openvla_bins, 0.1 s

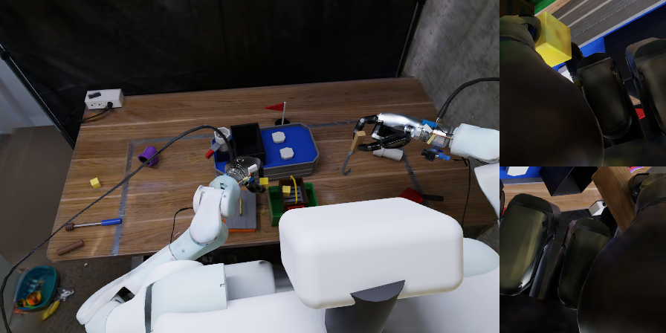R 286 -62 913, -90 38 22, 17 77 -61, 15, tips 38 -145 240, 38 -168 240, 32 -137 143, 51 -142 133, 63 -144 118. L 38 52 1048, 33 50 80, -19 -80 57, 20, tips -39 151 233, -41 183 234, -17 148 143, 1 155 132, 19 160 122. Camera 1039, 0 -59 -81

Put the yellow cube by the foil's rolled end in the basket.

128 128 128 128 128 128 0 128 128 128 128 128 128 128 128 128 128 128 128 128 128 128 138 128 127 128 130 130 0 128 128 128 128 128 128 128 128 128 128 128 128 128 128 128
